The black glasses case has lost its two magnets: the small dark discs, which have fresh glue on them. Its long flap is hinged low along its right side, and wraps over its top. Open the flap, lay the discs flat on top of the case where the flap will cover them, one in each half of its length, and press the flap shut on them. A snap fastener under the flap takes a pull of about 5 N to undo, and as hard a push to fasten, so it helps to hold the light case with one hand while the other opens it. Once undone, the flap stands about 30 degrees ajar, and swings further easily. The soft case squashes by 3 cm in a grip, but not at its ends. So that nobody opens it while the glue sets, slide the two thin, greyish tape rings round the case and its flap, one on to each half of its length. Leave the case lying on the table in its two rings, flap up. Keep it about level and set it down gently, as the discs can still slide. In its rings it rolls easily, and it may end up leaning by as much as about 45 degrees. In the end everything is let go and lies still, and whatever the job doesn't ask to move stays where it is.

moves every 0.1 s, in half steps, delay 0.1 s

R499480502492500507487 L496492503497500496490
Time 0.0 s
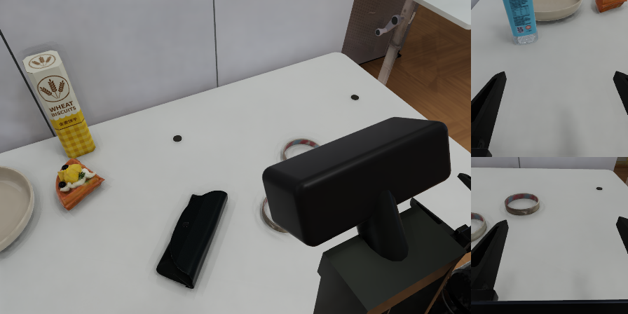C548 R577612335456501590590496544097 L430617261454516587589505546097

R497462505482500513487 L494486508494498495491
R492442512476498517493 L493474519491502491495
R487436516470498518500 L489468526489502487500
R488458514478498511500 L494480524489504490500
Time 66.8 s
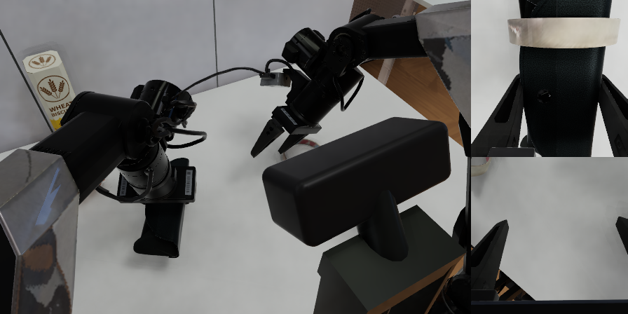C548 R515622364442580484558555560096 L471623338501595532600499501060

R541502530533482501500 L498508513499476502500
R541502530533482501500 L499508511497476501500
R541504530534484504500 L498508513497478501500
R540508527534484504500 L495508513496478503500
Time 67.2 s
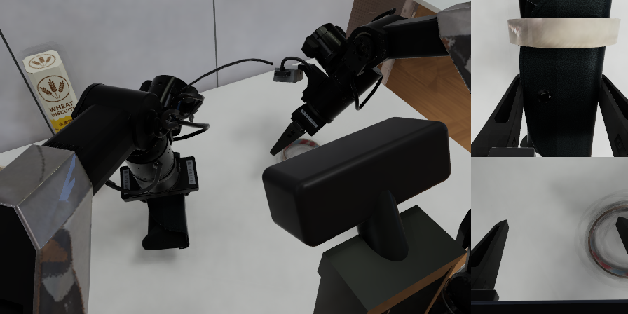C548 R522623370442581496546538580096 L470623340495595532598499519060

R539512525533484501500 L496508512496476503500
R534516522530484502500 L498510508497486501500
R528518519524486501500 L501510503
R524516515520490501500 L498508499
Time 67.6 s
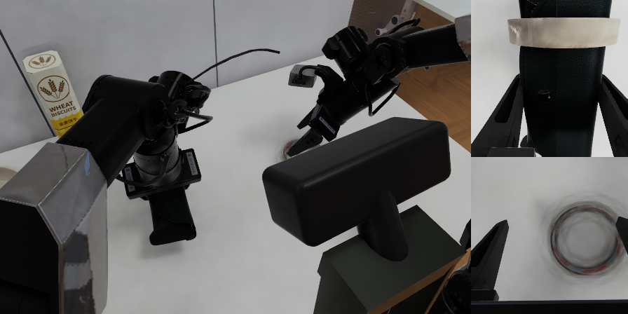C548 R528625374440579507534517593096 L470623343491595530595499530060

R519514512515494501500 L498504499
R514512507513494502500
R512512506511494501500
R512512506511494501500
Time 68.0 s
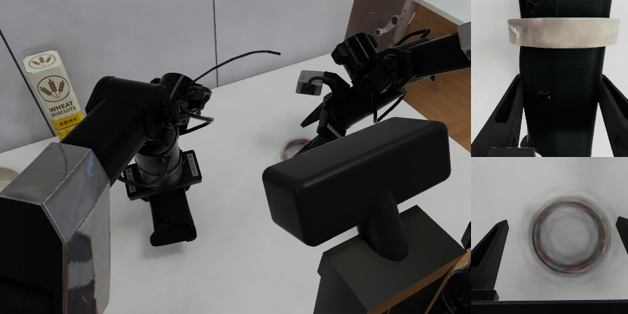C548 R531627376438578512528507596096 L470624343491595529595500530060

R513512509511494501500
R512512508509496500500
R507506504
R504502500
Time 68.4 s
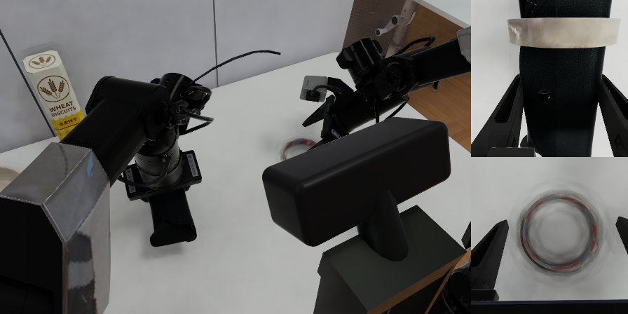C548 R533630378438577516524500597096 L470624342491595529595500531060

R504500502
R504500502
R504500502
hold
hold
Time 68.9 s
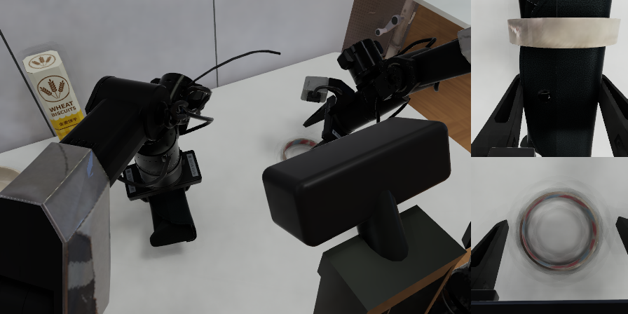C548 R533630378438577516524499597096 L470624342491595529595500531060

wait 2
R499518497
R498538495
R499544493
R499542493
R499536497
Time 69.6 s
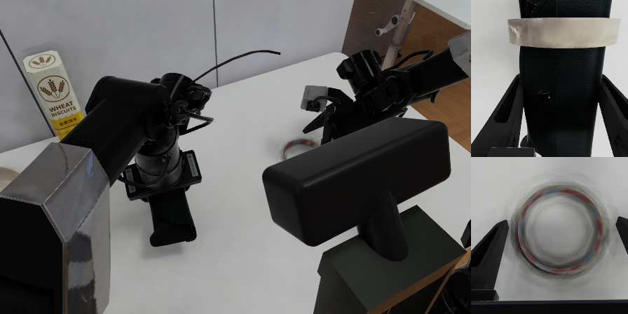C548 R533635377437576517524498597096 L470624342491595529595500531060

R499534497
R499524497
R499512497
R498504499500500500475
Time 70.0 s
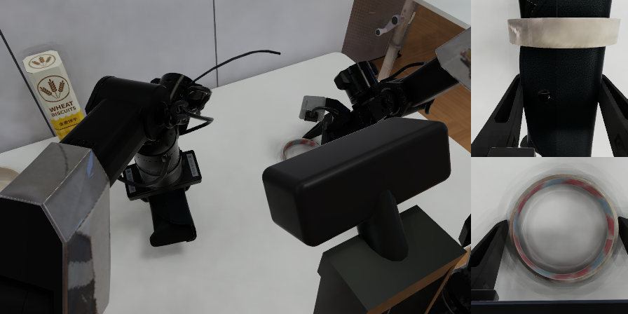C548 R534640377438576516524499597096 L470624342491595529595500531060

R498502499500500500475
R498502499500500500487
R498502499500500500488
R496502498500498500488
R496502498500498500488
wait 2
R500492500
R500482500
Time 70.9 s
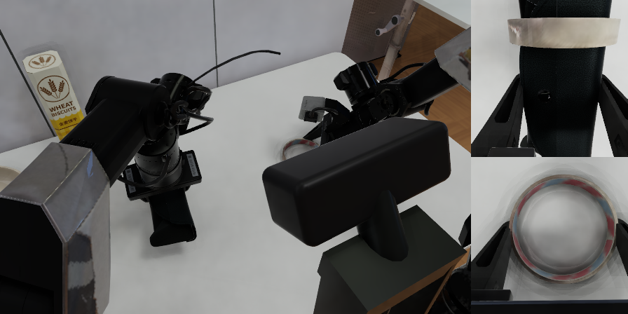C548 R533640377437576516524499597085 L470624342491595529595500531060

R500460500
R499440502
R498448508
R498474508
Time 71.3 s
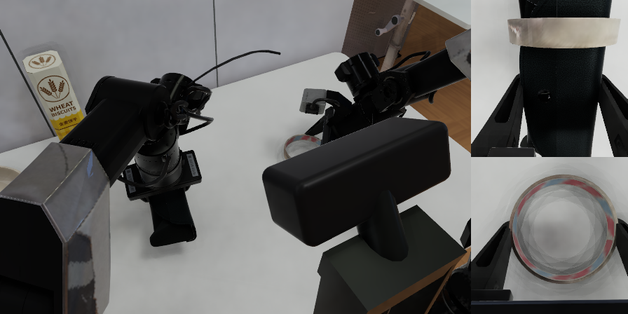C548 R533634376438577515524500597084 L470624342491595529595500531060

R501492503
R501494503
R501494503
R501494503
